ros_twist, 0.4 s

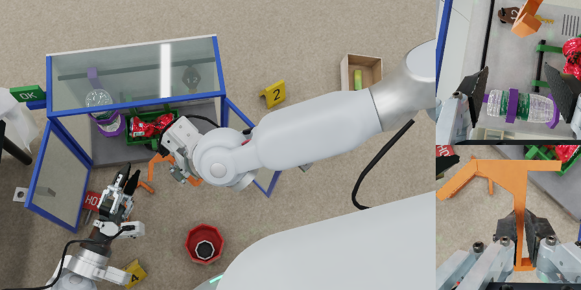R 428 76 213, 33 27 -90, 57 -82 -4, 11. L 437 175 224, 81 -59 4, -5 -14 -99, 57. Camera 103 66 1172, 34 -9 -94, -25 -97 0

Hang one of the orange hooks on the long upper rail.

right_twist: {linear: {x: 0.000, y: -0.002, z: -0.001}, angular: {x: 0.00, y: 0.00, z: -0.01}}
right_gripper: {position: 0.000}
left_twist: {linear: {x: -0.043, y: -0.067, z: -0.009}, angular: {x: 0.81, y: -0.70, z: -0.19}}
left_gripper: {position: 0.056}
